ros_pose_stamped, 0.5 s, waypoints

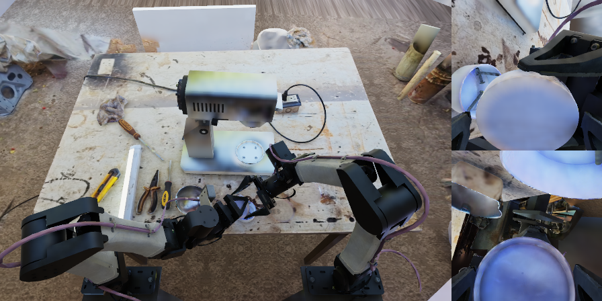R 198 -34 97, -34 84 -43, -83 -48 -29, 72. L 184 -19 104, 58 -68 -45, 15 -46 88, 85. Camera -107 -3 856, 55 2 -84, 0 -100 -2
right_pose: {position: {x: 0.1976, y: -0.0339, z: 0.0972}, orientation: {x: -0.768, y: 0.355, z: 0.388, w: 0.366}}
right_gripper: {position: 0.0718}
left_pose: {position: {x: 0.1836, y: -0.0194, z: 0.1040}, orientation: {x: 0.823, y: 0.221, z: 0.227, w: 0.472}}
left_gripper: {position: 0.0852}

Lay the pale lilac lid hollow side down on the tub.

right_pose: {position: {x: 0.1939, y: -0.0318, z: 0.0993}, orientation: {x: -0.774, y: 0.351, z: 0.381, w: 0.364}}
right_gripper: {position: 0.0609}
left_pose: {position: {x: 0.1833, y: -0.0196, z: 0.1040}, orientation: {x: 0.822, y: 0.221, z: 0.227, w: 0.472}}
left_gripper: {position: 0.0861}
